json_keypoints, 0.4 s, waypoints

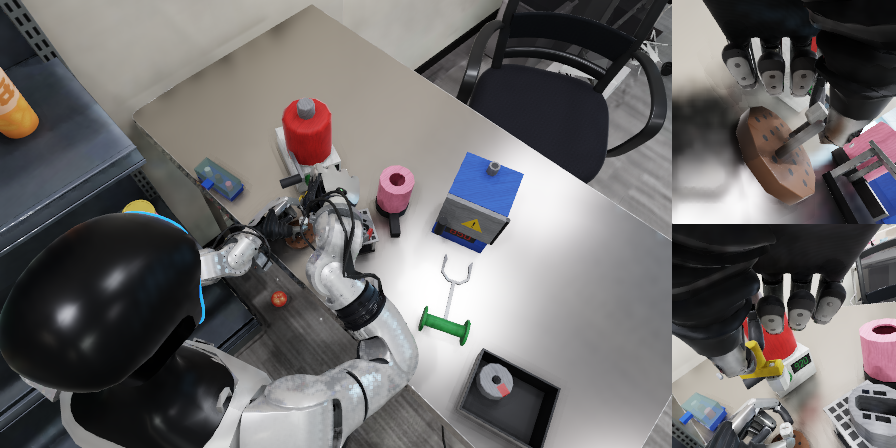R 332 -40 176, 1 72 -70, -100 4 2, 11, tips 15 -91 134, 14 -116 132, 15 -88 86, 26 -92 78, 38 -100 70. L 352 -21 33, 22 -90 -37, 97 24 -1, 18, tips 7 88 129, 6 122 128, 11 95 81, 26 99 78, 41 102 69. Camera 1 -184 781, 43 13 -89, 28 -96 0
{"right": {"points": [330.2, -125.9, 260.1, 347.6, -40.6, 176.1, 316.4, -39.4, 176.6], "thumb": [14.9, -91.0, 133.7], "index": [13.7, -115.9, 132.1], "middle": [14.9, -87.8, 85.6], "ring": [26.3, -92.4, 77.9], "little": [38.0, -100.1, 69.8]}, "left": {"points": [325.1, 87.6, 77.1, 370.1, -16.4, 33.1, 333.1, -25.5, 33.3], "thumb": [6.8, 87.8, 128.9], "index": [6.5, 122.0, 128.5], "middle": [11.1, 95.0, 81.1], "ring": [26.1, 99.1, 77.7], "little": [40.5, 102.4, 68.6]}}

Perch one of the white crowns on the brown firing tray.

{"right": {"points": [329.4, -125.0, 249.2, 342.2, -39.7, 165.2, 322.2, -38.7, 165.5], "thumb": [14.9, -90.9, 133.7], "index": [13.7, -115.6, 132.0], "little": [38.0, -100.1, 69.7]}, "left": {"points": [319.3, 86.0, 83.8, 373.2, -14.4, 41.1, 334.1, -27.1, 41.3]}}
